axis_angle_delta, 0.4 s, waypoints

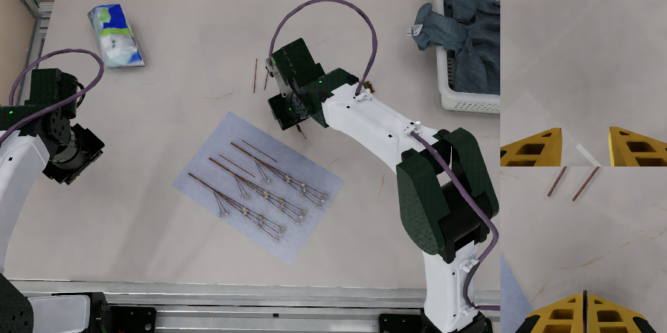R 437 -40 52, 40 20 -90, 46 -89 1, 1. L 282 350 119, 16 20 -97, 76 -65 -1, 28. Camera 0 -4 856, 35 5 -93, 3 -100 -4

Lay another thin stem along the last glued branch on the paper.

right position: -10.3 13.9 2.5; rotation: 0.16 -0.17 0.97 24.3; gripper: 0.0
left position: 0.0 0.0 0.0; gripper: 2.8
